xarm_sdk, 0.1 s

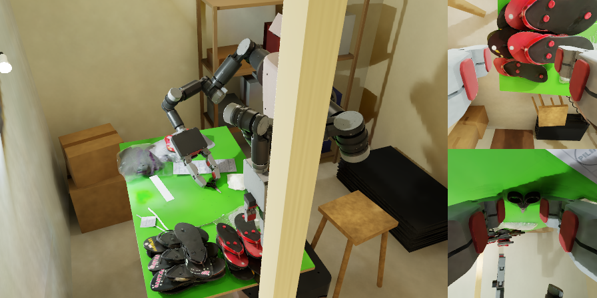R 345 -47 20, -25 78 -58, -96 -29 2, 61. L 330 427 167, -4 0 -100, 1 -100 0, 106. Camera 746 1242 1120, -28 -78 -56, -94 34 0
right.set_servo_cartesian([345.2, -47.0, 19.9, 177.6, 54.6, -74.9])
right.set_gripper_position(491)
left.set_servo_cartesian([329.8, 427.0, 167.3, -179.9, 2.1, 0.8])
left.set_gripper_position(848)

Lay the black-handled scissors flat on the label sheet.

right.set_servo_cartesian([345.1, -47.3, 19.5, 177.6, 54.5, -74.9])
right.set_gripper_position(389)
left.set_servo_cartesian([329.9, 427.1, 167.5, -179.9, 2.1, 0.8])
left.set_gripper_position(850)
